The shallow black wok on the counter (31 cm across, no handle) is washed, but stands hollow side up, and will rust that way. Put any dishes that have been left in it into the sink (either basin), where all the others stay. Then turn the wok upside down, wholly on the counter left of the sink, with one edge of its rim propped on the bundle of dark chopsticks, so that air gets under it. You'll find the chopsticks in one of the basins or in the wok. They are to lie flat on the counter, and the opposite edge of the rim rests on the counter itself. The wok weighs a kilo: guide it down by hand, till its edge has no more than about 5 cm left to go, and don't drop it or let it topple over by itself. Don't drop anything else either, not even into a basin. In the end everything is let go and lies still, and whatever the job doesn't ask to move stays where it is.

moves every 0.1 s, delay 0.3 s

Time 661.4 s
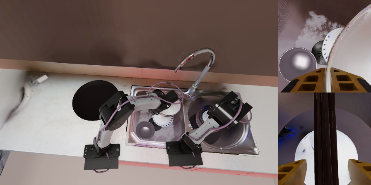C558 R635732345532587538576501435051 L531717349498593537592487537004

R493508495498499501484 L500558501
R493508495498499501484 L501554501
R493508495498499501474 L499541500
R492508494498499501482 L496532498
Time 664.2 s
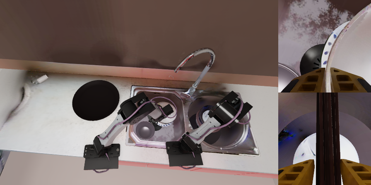C558 R635733346534585540576500435032 L533749350499592540592485537004

R493498494497500503490 L500500499498500501519
R493495494497500503490 L507495501500501498510
R493491494497500503490 L508483499501501497508
R494488495497500502490 L510471497501501496500
R496486497 L508453499501500496500
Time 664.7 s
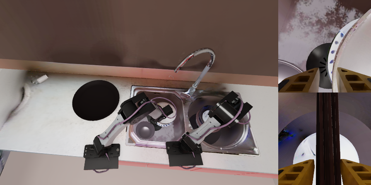C558 R635733346533585540576500435032 L530750348494593537592490538025

R499483498 L506436501502500495500
R502482500 L506426504502500494500
R504481501 L506425506502500494500
R507482504501500497490 L504428506502500495500
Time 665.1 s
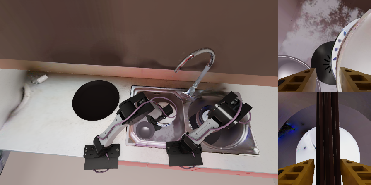C558 R632731343530588537576501435032 L529740347493593536592492537027

R509483505502500496490 L505428507502500495500
R510483506502500496490 L505445507502500495500
R510483506502500496490 L507463506502501494500
R510483506502500496490 L507479505502501495500
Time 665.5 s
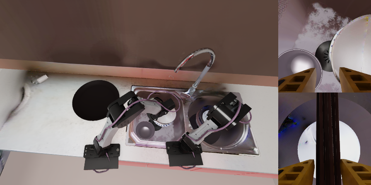C558 R631731343528589536576502435032 L528722347493593536592492538027

R510484506502500495490 L509485505502501494500
R510485506502500495490 L511484506503501493500
R507490505502500496490 L513484507503501492500
R504495502 L513484507503501492500
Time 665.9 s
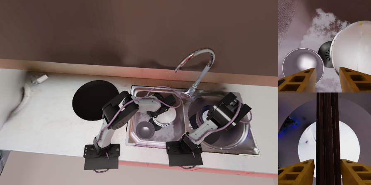C558 R632729343529588536576501435032 L527718347491593535592494538027

L512487506503500493500
L511492504502500494500
L508496502501500496500
L505499501
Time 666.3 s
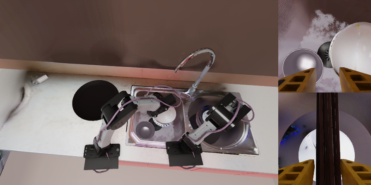C558 R633727344531587537576500435032 L528715348495592538592489537027

L503500500
L502500500
hold
hold
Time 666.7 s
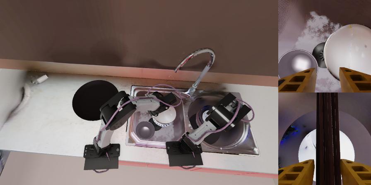C558 R633727344531587537576500435032 L530715349498592539592487537027

hold
hold
hold
hold
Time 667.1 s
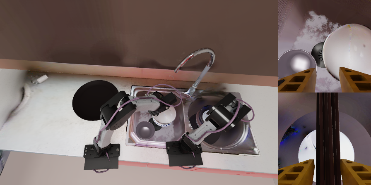C558 R633726344532587538576500435032 L530715349498592538592486537027

hold
R499482500 L482484502
R499462500 L464467505
R496441500500502501490 L444457507
R495430501500505501490 L432458506499501503500
R484431498499508503490 L426476504499505501500
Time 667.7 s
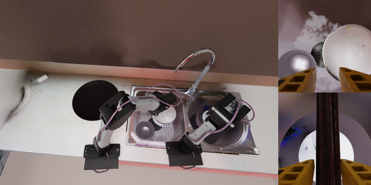C558 R634720344533586539576500435032 L525708351501592540591483538027

R471437495497511506490 L424493502499508500500
R451450492496511508490 L423504503501510497500
R440458489495512508490 L432504508503512493500
R429471485495512508490 L439503512505514490505
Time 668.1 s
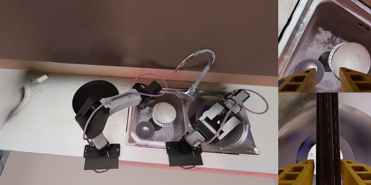C558 R633696347540582541574498432032 L504696354503591542589479540027

R426478483495513508490 L443502514506515488505
R427482482495514507490 L445503514507517488500
R429482481494515505490 L446503513508518488500
R432482481495516503490 L448502513508519487500
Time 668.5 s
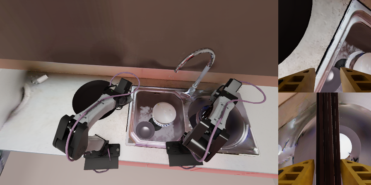C558 R612682347539583541572501431032 L477695356511588546587469539032

R435482480495518501490 L450501513509521487500
R437487481495515500490 L451500513509521486500
R440491483496512498490 L451497516511521486500
R442500487496504496490 L450493517512521485500
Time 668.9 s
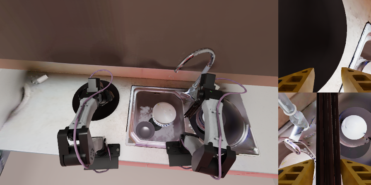C558 R584676345534585539572503431032 L452695360521584551584458534032

R442504491497496495490 L450493516512520485500
R443508497499490495490 L450494514512519484500
R441509504501486495490 L451495511511517483500
R440511511502483495490 L451496509510516482500
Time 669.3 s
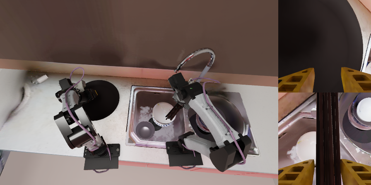C558 R558675342529588538578502437032 L428695365535576554581446523032

R436512518503480495490 L452496508510514481500
R434514525504482496490 L460505505508512482500
R433515528504484497490 L469514502506510483500
R433516532505486497490 L485522498503507485500
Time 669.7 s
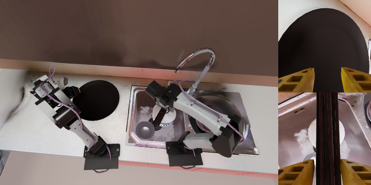C558 R537681342521588542590500456032 L403694370548567557577437509032

R433517534505487497490 L494526497501505487500
R433519536505487497490 L502522496501503489500
R433520537504487496490 L502518499501502491500
R435521536504487496490 L504512500501501492500
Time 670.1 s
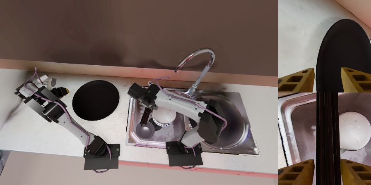C558 R511688350512588547597501474032 L390701371557561555573432501032

R436522535504487496490 L505508500501500492500
R445520529503488496490 L507506499500500492500
R452519525502489496490 L507505499500500492500
R465515518501491496490 L507505499500499492500
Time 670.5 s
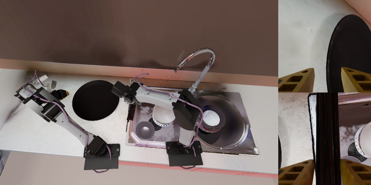C558 R492694359506586550599502485032 L389703371558561555573432499032

R473513513501493496490 L508506499500499491500
R486511506500495495490 L507506499499499492500
R493510502500497495490 L506505499499499494500
R498509499499498495490 L504501499500500497500
